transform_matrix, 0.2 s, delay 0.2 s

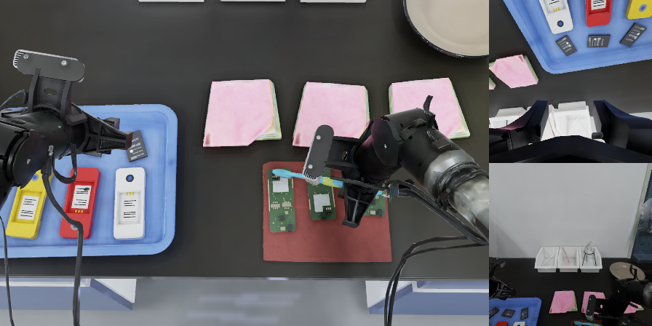R 286 -159 64, 7 13 -99, -96 29 -2, 11. L 327 216 212, 56 -10 -82, 20 98 1, 52. Camera 5 -2 854, 38 1 -93, 0 -100 -1
right matrix: -0.284 -0.957 0.065 0.286 -0.948 0.290 0.131 -0.159 -0.144 -0.025 -0.989 0.064; gripper: 0.011
left matrix: -0.804 0.196 0.562 0.327 0.166 0.981 -0.104 0.216 -0.571 0.010 -0.821 0.212; gripper: 0.052

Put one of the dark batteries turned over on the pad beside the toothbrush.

right matrix: -0.287 -0.957 0.040 0.287 -0.949 0.290 0.122 -0.159 -0.128 -0.004 -0.992 0.055; gripper: 0.000
left matrix: -0.804 0.197 0.561 0.327 0.168 0.980 -0.104 0.216 -0.571 0.010 -0.821 0.212; gripper: 0.054
